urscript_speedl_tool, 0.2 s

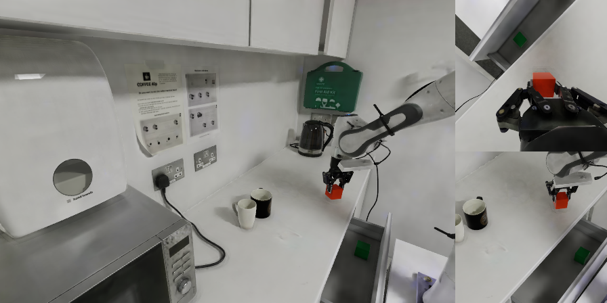R 478 521 868, 0 100 0, -98 0 -18, 50. Camera 585, 0 35 93, 100 1 0

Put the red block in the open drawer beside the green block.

speedl(in_tool([0.001, -0.001, 0.002, 0.00, 0.00, 0.00]), a=5)
rq_move(225)
